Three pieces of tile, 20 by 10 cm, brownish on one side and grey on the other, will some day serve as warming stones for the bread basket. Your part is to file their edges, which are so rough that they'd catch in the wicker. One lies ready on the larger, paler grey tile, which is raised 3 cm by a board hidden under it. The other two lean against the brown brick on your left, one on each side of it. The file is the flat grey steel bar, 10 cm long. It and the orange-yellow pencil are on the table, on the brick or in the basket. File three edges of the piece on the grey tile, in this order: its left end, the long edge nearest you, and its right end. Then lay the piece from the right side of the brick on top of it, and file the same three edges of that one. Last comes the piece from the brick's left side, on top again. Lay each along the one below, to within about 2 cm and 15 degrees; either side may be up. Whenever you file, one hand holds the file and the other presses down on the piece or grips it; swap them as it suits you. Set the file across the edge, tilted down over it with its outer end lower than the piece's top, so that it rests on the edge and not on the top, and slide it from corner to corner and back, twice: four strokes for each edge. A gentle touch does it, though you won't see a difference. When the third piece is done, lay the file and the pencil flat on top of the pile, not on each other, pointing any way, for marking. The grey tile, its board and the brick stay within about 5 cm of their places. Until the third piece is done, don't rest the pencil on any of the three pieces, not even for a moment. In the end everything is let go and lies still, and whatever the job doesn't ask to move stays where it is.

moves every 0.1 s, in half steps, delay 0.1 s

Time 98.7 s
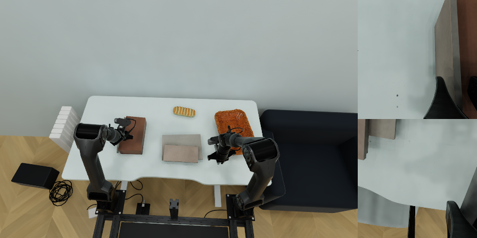C557 R557756344501599486598501517013 L418760395484582556596525490029

L499504514502500502471
L497502512502500502471
L499502512502500502486
L501504510502500502493
L501502510502500502493
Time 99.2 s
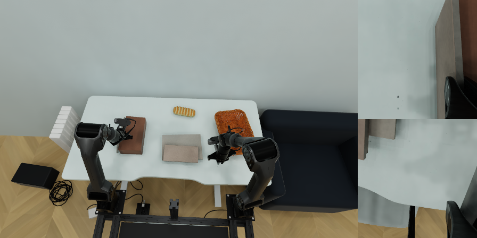C557 R557756344501599486598501517013 L417760395484581556596526491008

L501502510502500500493
L503478508506502500493
L504452504510502499493
L502410506518504499493
L499370508524506500493
L506358506528510502493
L516362501528516502493
L554414498519532511493
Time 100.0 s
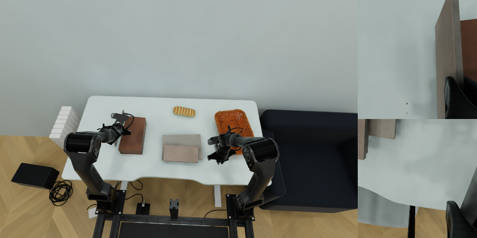C557 R557756344501599486598501517013 L418741397488574566596526489008

L592460499512546521493
L628494494508560527493
L640504491508564531493
L641508487512566531493
L643508481515566533493
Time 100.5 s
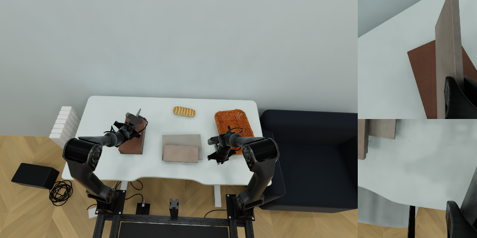C557 R557756344501599486598501517013 L440736395504569572583538459008

L642506471518566529493
L642504463520566527493
L639500453522564522493
L636500445524564520493
L631500436525562518493
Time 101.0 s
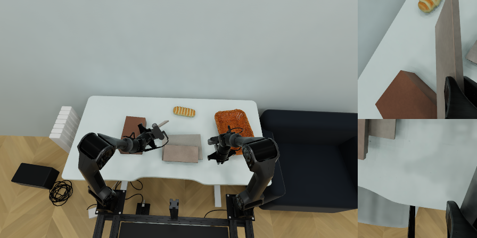C557 R557756344501599486598501517013 L469740386526566570547555431008

L629498428525562516493
L624498418525562514493
L620496413525562510493
L608500413525556506493
L598502416524552504493
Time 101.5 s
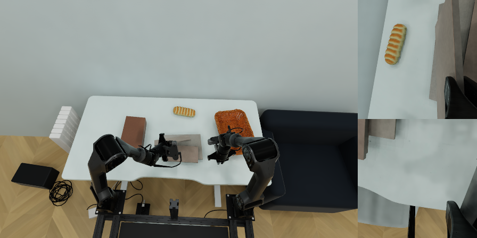C557 R557756344501599486598501517013 L494743369548562561508567426008

L564516447518534501493
L538528473514520497493
L520516494510508493493
L514498501507502491493
L512486501507502491493
